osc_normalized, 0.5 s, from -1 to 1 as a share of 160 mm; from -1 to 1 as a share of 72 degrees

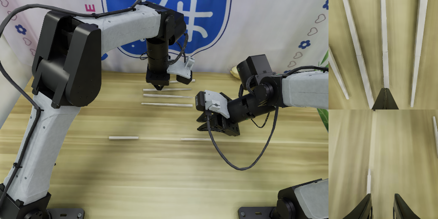R 237 -111 64, 10 69 -71, 99 0 13, 24. L 392 6 48, 5 -3 -100, -100 8 -5, 0. Camera -82 6 555, 60 -2 -80, -1 -100 2

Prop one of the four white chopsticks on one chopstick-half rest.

[0.000, 0.000, 0.000, 0.000, 0.000, 0.000, 0.51, 0.038, 0.071, -0.069, 0.008, 0.012, 0.020, 0.55]
